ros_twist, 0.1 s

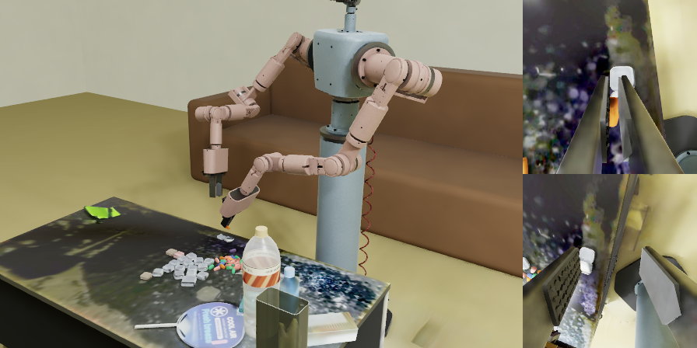R 453 -215 147, 10 24 -97, -65 -72 -24, 49. L 457 -70 80, 29 -44 -85, -84 -54 -1, 6. Camera 939 1679 943, -32 -88 -34, -94 34 0

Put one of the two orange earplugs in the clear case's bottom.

right_twist: {linear: {x: 0.000, y: 0.000, z: 0.000}, angular: {x: 0.00, y: 0.00, z: 0.00}}
right_gripper: {position: 0.050}
left_twist: {linear: {x: -0.012, y: -0.033, z: 0.002}, angular: {x: 0.00, y: 0.00, z: 0.00}}
left_gripper: {position: 0.005}
